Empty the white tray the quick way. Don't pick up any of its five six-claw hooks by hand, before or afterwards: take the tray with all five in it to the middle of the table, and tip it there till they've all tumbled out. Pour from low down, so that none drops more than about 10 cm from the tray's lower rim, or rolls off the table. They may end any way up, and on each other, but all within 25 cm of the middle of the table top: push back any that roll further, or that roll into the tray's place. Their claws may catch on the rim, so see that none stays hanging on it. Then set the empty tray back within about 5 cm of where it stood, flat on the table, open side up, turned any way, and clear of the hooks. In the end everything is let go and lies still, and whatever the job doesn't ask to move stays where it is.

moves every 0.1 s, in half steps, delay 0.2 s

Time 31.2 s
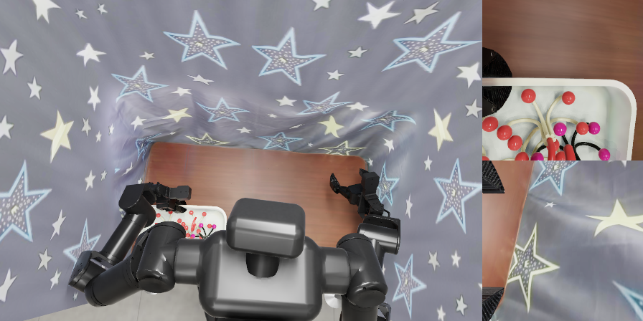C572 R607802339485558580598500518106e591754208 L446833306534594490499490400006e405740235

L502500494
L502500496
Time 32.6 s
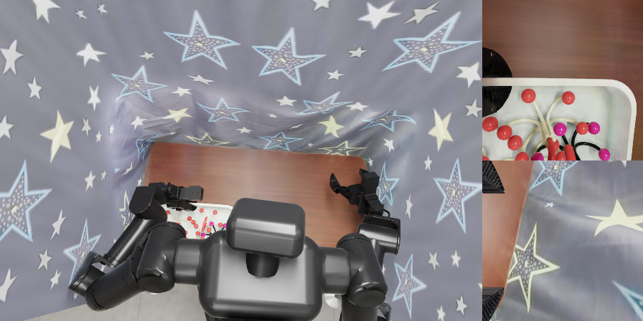C572 R607802339485558580598500518106e591754208 L459826306534594497497498400006e407741232

L571478512512504497494
L571478512512504497494
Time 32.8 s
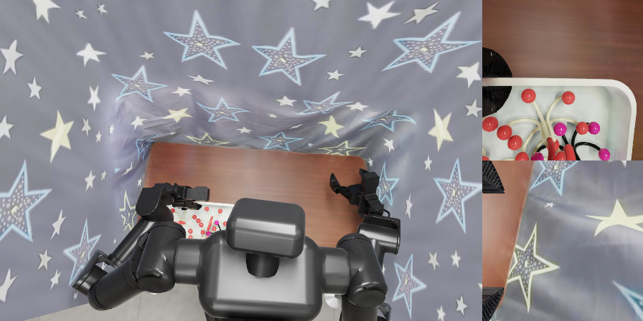C572 R607802339485558580598500518106e591754208 L465824308533594500495502400006e409743232

L575476510510506498494
L575478510510506498494
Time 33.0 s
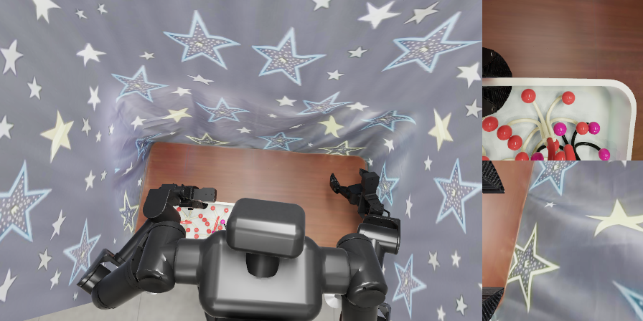C572 R607802339485558580598500518106e591754208 L473821309534594504494506400006e412746233

L577480512512506497494
L575480510512504497494
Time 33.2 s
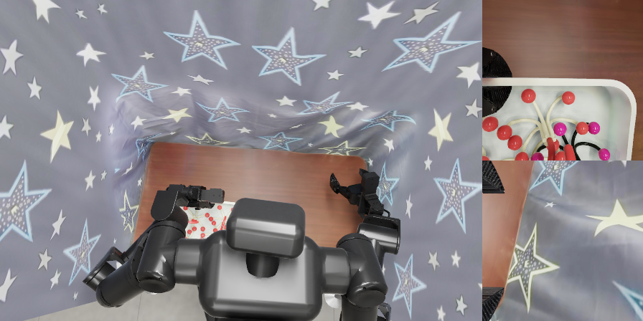C572 R607802339485558580598500518106e591754208 L478820309534594506492509401006e414748234

L575478510512504495494
L575476512512504495494
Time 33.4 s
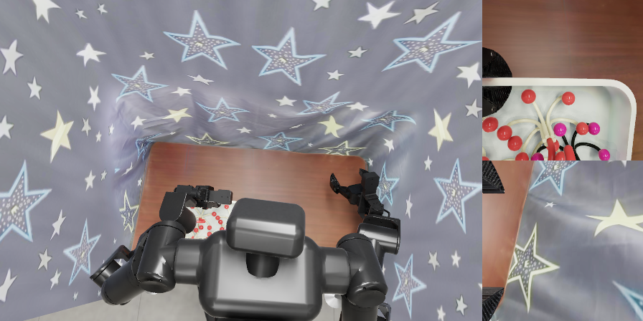C572 R607802339485558580598500518106e591754208 L486818310534594509491513401006e417751235

L573478514512504497494
L573474518516504497494
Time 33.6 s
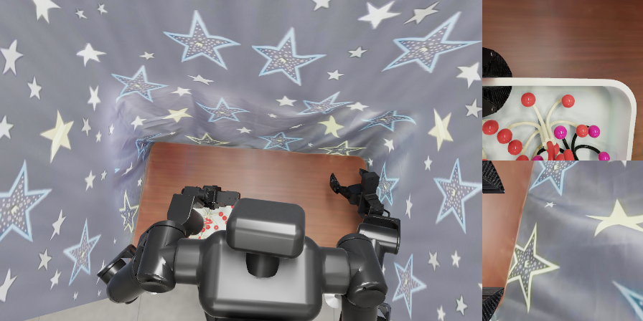C572 R607802339485558580598500518106e591754208 L493816311535593512489517402006e421753236

L569470521518502497494
L567470523518500495494
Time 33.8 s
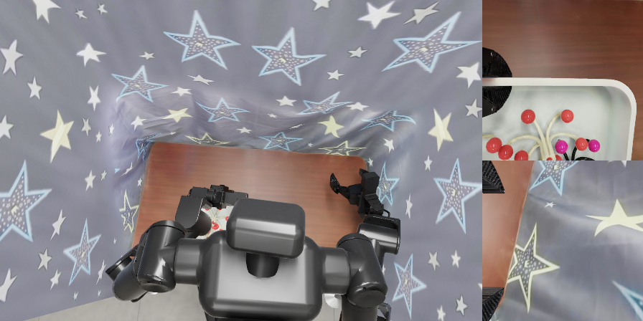C572 R607802339485558580598500518106e591754208 L500814312536592516488521403006e425756237

L564466531522500495494
L556462537524500497494
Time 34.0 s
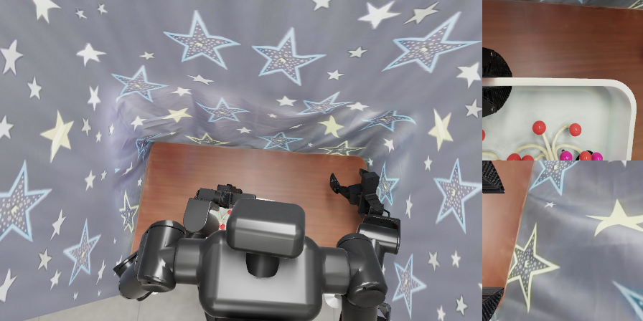C572 R607802339485558580598500518106e591754208 L506812314537591521488527404006e430758237

L554462539524500497494
L552460543526500495494
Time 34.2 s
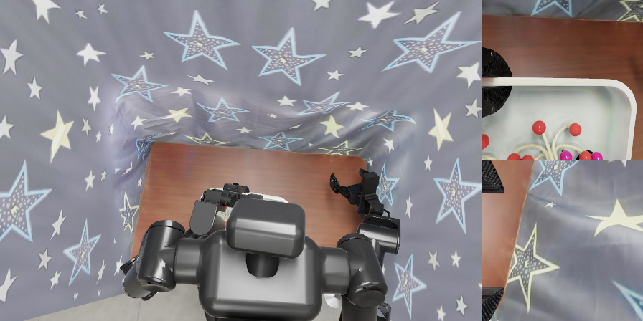C572 R607802339485558580598500518106e591754208 L512808317538588528488534407006e434760238

L548460546528500495494
L545460550530500497494
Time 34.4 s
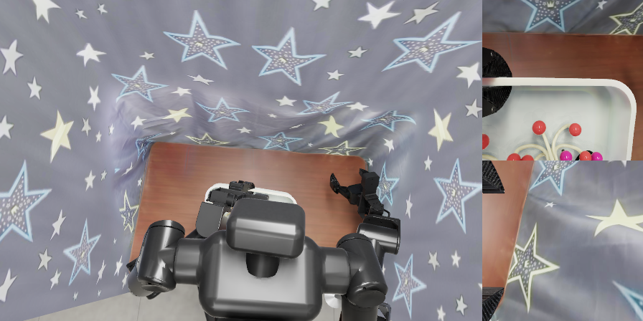C572 R607802339485558580598500518106e591754208 L517805321538585535489542410006e437761239

L545460550532500496494
L541460554536500494494
